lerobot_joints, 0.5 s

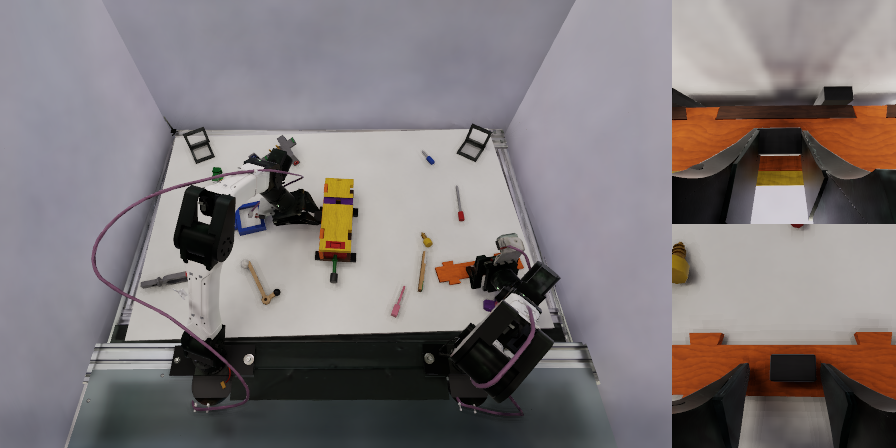R joints -46 62 11 6 -48 -35, 234 -386 32, 87 17 -46, 19 -98 -2, 60. L joints -19 123 91 -50 26 -106, 385 69 46, -3 -45 -90, 100 -6 0, 34. Camera -184 -1 961, 51 1 -86, 0 -100 -1
{"right_j1.pos": -46.1, "right_j2.pos": 61.6, "right_j3.pos": 11.0, "right_j4.pos": 5.9, "right_j5.pos": -48.4, "right_j6.pos": -35.4, "right_grip.pos": 63, "left_j1.pos": -18.7, "left_j2.pos": 123.3, "left_j3.pos": 90.9, "left_j4.pos": -50.5, "left_j5.pos": 25.9, "left_j6.pos": -106.3, "left_grip.pos": 36}

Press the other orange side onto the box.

{"right_j1.pos": -45.6, "right_j2.pos": 61.9, "right_j3.pos": 11.1, "right_j4.pos": 6.8, "right_j5.pos": -46.4, "right_j6.pos": -35.0, "right_grip.pos": 63, "left_j1.pos": -18.7, "left_j2.pos": 123.3, "left_j3.pos": 90.9, "left_j4.pos": -50.5, "left_j5.pos": 25.9, "left_j6.pos": -106.3, "left_grip.pos": 0}
